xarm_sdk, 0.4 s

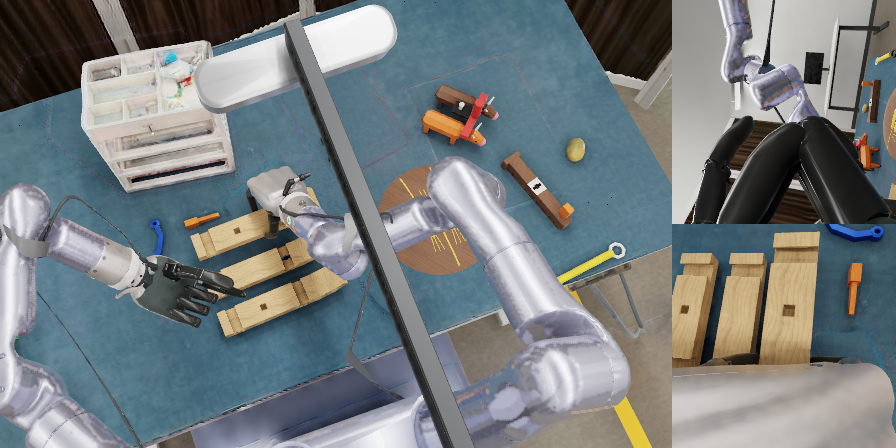R 447 24 64, -20 50 -84, 98 15 -14, 45, tips -16 93 120, -32 126 144, -31 74 86, -43 74 67, -58 71 57. L 287 101 261, -18 -96 20, -6 -19 -98, 52, tips 24 89 126, 45 129 145, 34 77 77, 47 83 63, 62 81 51. Camera -24 59 1262, 33 -12 -94, -35 -94 0
right.set_servo_cartesian([447.3, 24.1, 63.8, -170.6, -31.3, 94.0])
right.set_gripper_position(401)
right.move_thumb(-15.5, 93.4, 119.8)
right.move_index(-32.1, 126.1, 143.7)
right.move_middle(-31.2, 74.1, 86.2)
right.move_ring(-42.6, 74.2, 67.1)
right.move_little(-58.4, 71.2, 57.1)
left.set_servo_cartesian([286.5, 100.5, 261.3, -78.4, -1.4, 169.1])
left.set_gripper_position(471)
left.move_thumb(23.7, 89.4, 125.9)
left.move_index(44.7, 128.8, 144.6)
left.move_middle(33.7, 76.9, 77.0)
left.move_ring(46.7, 83.5, 62.6)
left.move_little(61.6, 80.7, 51.3)

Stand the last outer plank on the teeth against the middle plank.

right.set_servo_cartesian([450.0, 29.4, 50.0, -170.0, -30.9, 92.2])
right.set_gripper_position(0)
right.move_thumb(-15.7, 92.8, 120.6)
right.move_index(-32.1, 126.9, 143.8)
right.move_middle(-31.2, 74.1, 86.0)
left.set_servo_cartesian([286.6, 100.5, 261.4, -78.5, -1.4, 169.1])
left.set_gripper_position(521)
left.move_thumb(23.5, 89.8, 125.4)
left.move_index(44.7, 128.6, 144.6)
